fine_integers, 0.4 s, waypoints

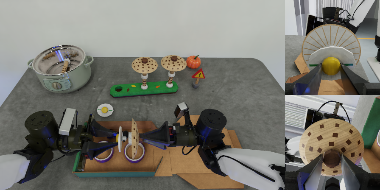R 278 -39 178, -3 100 -1, 22 0 -98, 26. L 275 43 177, 3 -100 -4, -100 -4 4, 26. Camera 73 -34 605, 65 0 -76, 0 -100 0
27817,-3863,17801,-15661,-1967,-1453,2630,27485,4308,17735,12856,-11951,11848,2632

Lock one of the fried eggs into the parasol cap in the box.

27818,-3862,17795,-15668,-1947,-1452,0,27076,3770,18216,12563,-12113,11880,0
